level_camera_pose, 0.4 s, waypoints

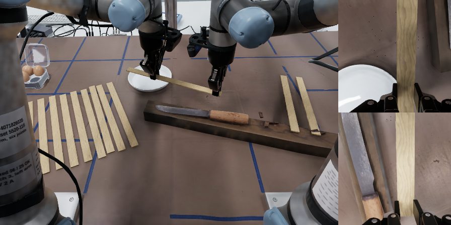R 139 488 574, 2 100 -1, 43 0 90, 23. L -67 492 673, 0 100 0, -43 0 -90, 23. Camera 601, -2 71 70, 100 3 0
R535622394502600499543500590023 L483623418500600500457500410023

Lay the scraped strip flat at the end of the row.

R535622393502600499543500590005 L483623418500600500457500410000
